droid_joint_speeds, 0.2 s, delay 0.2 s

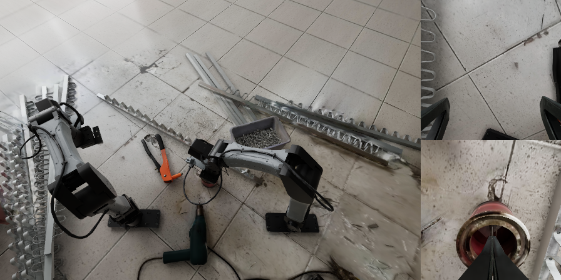R joints 62 104 75 -51 -1 -4, 168 16 66, 7 15 -99, 92 -40 0, 1. L joints 39 81 78 -74 3 13, 225 480 193, 21 10 -97, 43 -90 0, 98. Camera -154 0 911, 50 2 -87, 3 -100 0

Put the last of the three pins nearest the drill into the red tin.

[0.00, 0.00, 0.01, 0.00, 0.00, 0.00, 1.00, 0.00, 0.00, 0.00, 0.00, 0.00, 0.00, 0.00]
